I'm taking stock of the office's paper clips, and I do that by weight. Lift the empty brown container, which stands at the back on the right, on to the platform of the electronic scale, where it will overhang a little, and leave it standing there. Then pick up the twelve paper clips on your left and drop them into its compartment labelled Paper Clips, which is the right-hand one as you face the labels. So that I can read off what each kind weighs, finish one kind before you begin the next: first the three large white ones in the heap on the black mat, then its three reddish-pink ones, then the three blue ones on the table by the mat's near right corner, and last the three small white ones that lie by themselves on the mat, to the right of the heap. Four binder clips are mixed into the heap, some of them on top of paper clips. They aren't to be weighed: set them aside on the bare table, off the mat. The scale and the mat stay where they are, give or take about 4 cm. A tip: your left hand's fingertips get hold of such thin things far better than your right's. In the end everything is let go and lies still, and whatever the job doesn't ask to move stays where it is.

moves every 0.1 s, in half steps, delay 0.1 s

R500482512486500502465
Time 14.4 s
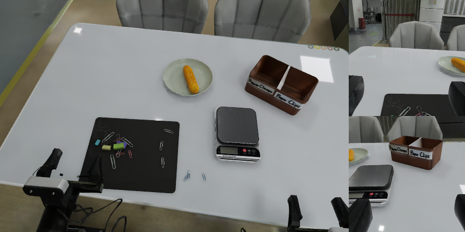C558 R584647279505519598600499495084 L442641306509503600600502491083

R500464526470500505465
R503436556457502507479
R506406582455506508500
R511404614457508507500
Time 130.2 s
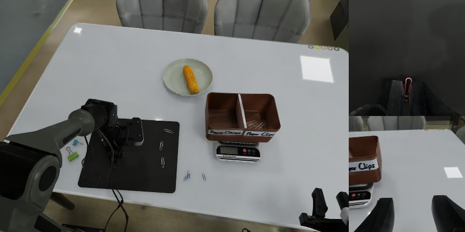C558 R590642281516532593599497484036 L456681322500600495512495401005

L501468506
L501480506
L501482506
L501482508
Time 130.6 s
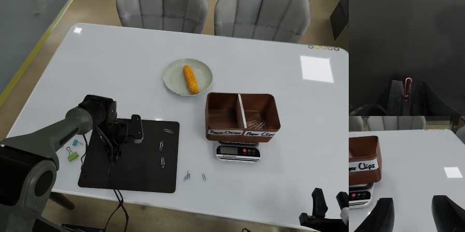C558 R590642281516532593599497484036 L456678322500600495512495401005

L501482508
L501486506
L500492502
L500496502
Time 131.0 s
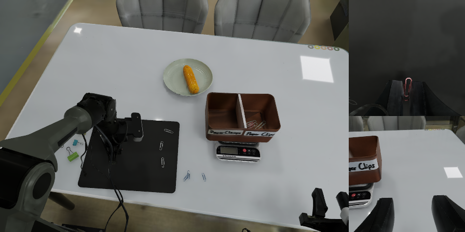C558 R590642281516532593599497484036 L456676323500600496512497401005

hold
hold
hold
hold
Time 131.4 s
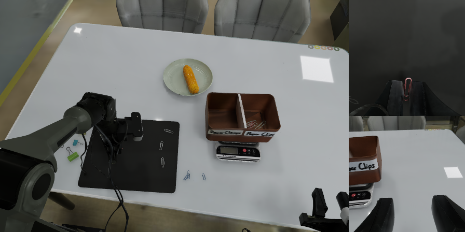C558 R590642281516532593599497484036 L456676323500600497512497401005

L528488499503496493500
L557476498504494489500
L605456498509488480500
L643440496511486472500
L663432492512482465500
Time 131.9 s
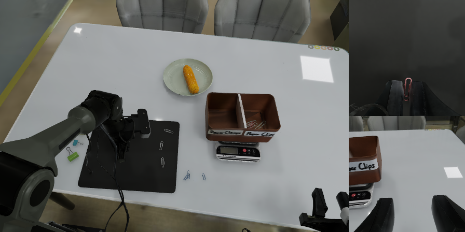C558 R590642281516532593599497484036 L466671323505600501516500401005

L667428492512480463500
L667426492512480463500
L669422493512480463500
L671418493512482461500
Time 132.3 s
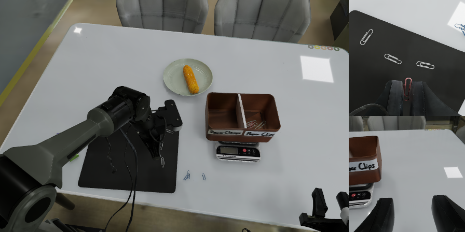C558 R590642281516532593599497484036 L491660322520598509525504403005

L672420495513480459500
L672418495513480459500
L674412497515480457500
L676412498519480454500
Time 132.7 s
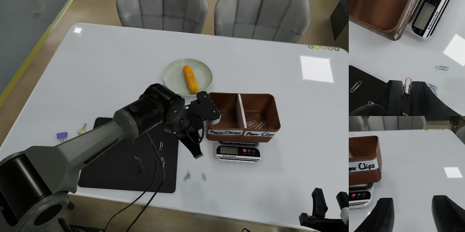C558 R590642281516532593599497484036 L517649320534593516535503406005

L679412500520480452500
L682424506521480446500
L682430510522480441500
L660434556525480443500
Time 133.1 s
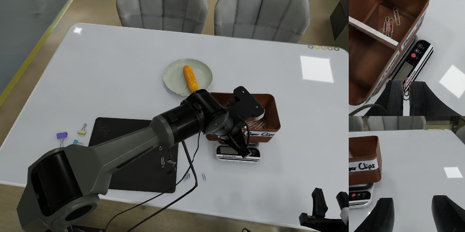C558 R590642281516532593599497484036 L540642319546585526545503411005

L636432596525482445500
L597438617523488456500
L569444622522492462500
L547444596519496470500
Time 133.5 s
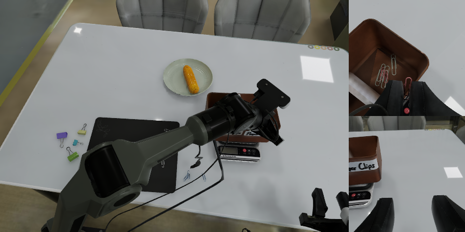C558 R590642281516532593599497484036 L563645332556574537556500417005

L538440567520500472500
L530428535518504475514
L525418518518504477511
L524412510518504475505
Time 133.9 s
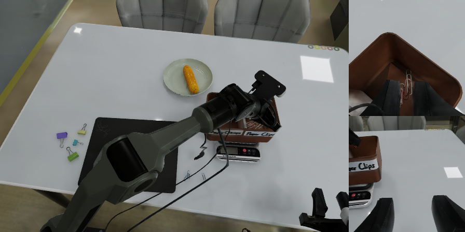C558 R590642281516532593599497484036 L566649342557573539557500418013

L519412507516502475500
L519414507516502477500
L519414507516502477500
L504420497515502479530
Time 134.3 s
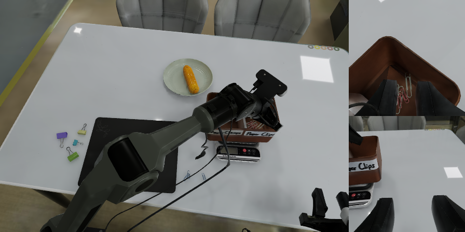C558 R590642281516532593599497484036 L567648342558571540557500418016

L487436486513502482530
L488462488508502488517
L495484495505502493500
L502494500503500495500
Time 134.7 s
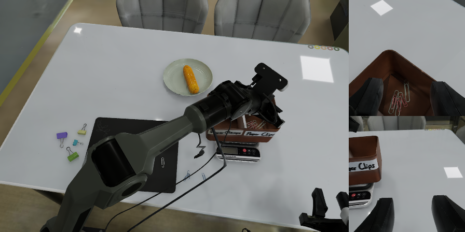C558 R590642281516532593599497484036 L565639341563565542556500417045

L504494501503500495500
L505490503503500493500
L507488503503500493500
L505490503503500495500
